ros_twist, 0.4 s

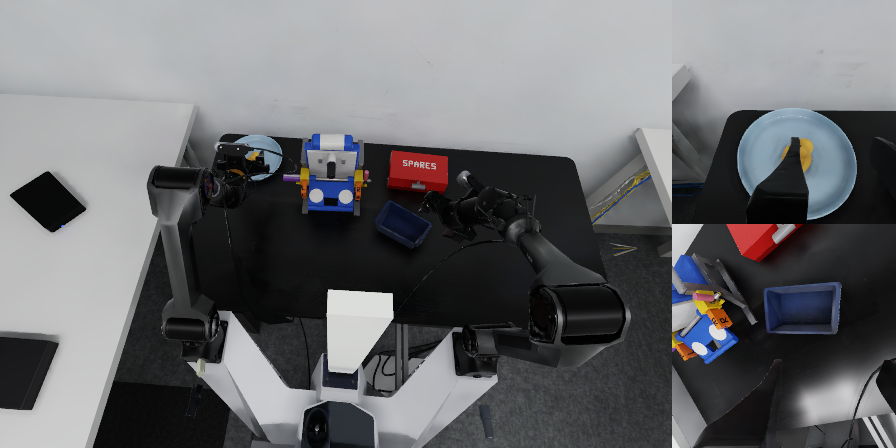R 282 -218 211, 35 25 -90, -52 -75 -41, 75. L 520 282 119, 91 -7 -41, -7 -100 2, 62. Camera -150 14 988, 46 1 -89, 5 -100 2

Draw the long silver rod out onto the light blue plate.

right_twist: {linear: {x: 0.078, y: 0.055, z: -0.011}, angular: {x: 0.35, y: 0.35, z: -0.43}}
right_gripper: {position: 0.068}
left_twist: {linear: {x: -0.031, y: -0.040, z: 0.035}, angular: {x: -0.44, y: 0.36, z: 0.28}}
left_gripper: {position: 0.057}
